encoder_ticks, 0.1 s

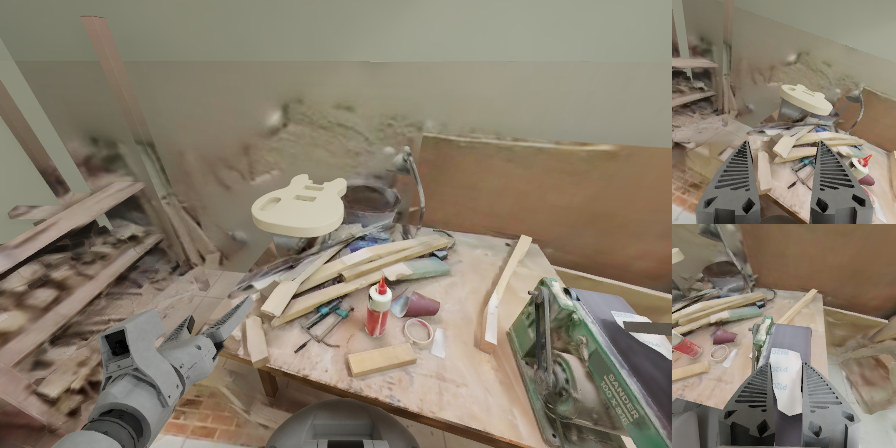R joints -143 -43 84 -128 78 -63 7, 176 -577 318, 62 -6 -78, -10 -99 0, 54. L joints 142 -18 -10 -167 -17 30 -11, 212 262 317, 92 0 -38, 13 -94 31, 119. Base. Camera -111 25 740, 84 0 -55, 0 -100 0
425,1554,2999,596,2934,1326,2127,54,3666,1848,1936,151,1852,2391,1918,119,0,0,2048

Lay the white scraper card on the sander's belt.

415,1556,2975,596,2923,1350,2126,44,3666,1848,1936,151,1852,2391,1918,119,0,0,2048
